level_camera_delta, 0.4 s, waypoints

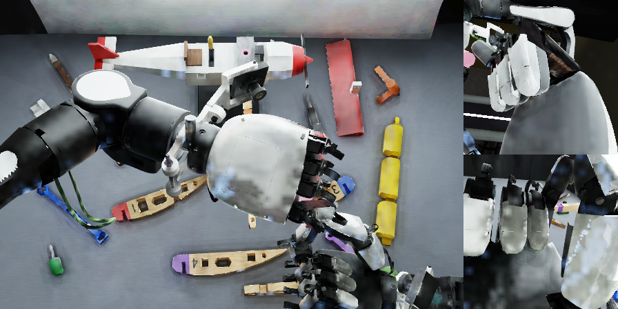R 100 558 184, -38 -52 76, 91 -34 23, 5, tips 39 86 66, 40 57 71, 25 72 4, 40 72 -9, 54 69 -26. L 86 528 201, 39 85 -36, 72 -52 -45, 30, tips 30 -95 69, 31 -43 70, 17 -69 6, 31 -69 -8, 46 -70 -20. Camera 745, 0 90 44, 100 0 0

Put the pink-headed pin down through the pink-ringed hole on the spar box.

R500500500500500500495 L500500499500499501470t501506498i500495498
